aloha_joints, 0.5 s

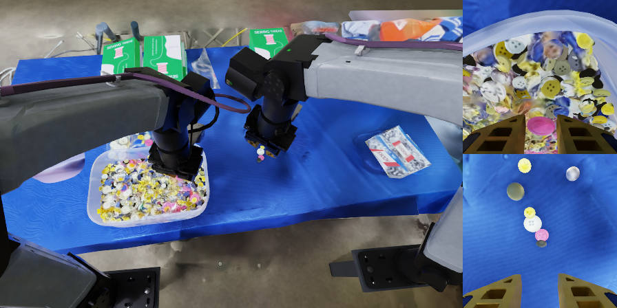R joints 46 116 91 -64 0 83, 269 -32 70, 1 1 -100, -61 -79 -1, 23. L joints -34 98 61 -58 1 -15, 222 157 49, -7 3 -100, -32 -95 0, 19. Camera 16 84 552, 44 -7 -89, -8 -100 4
[-0.586, 1.707, 1.071, -1.013, 0.018, -0.258, 0.21, 0.801, 2.024, 1.586, -1.118, 0.002, 1.457, 0.24]

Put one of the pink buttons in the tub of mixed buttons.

[-0.568, 1.639, 1.038, -0.973, 0.004, -0.259, 0.09, 0.816, 2.076, 1.539, -1.045, -0.005, 1.495, 0.24]
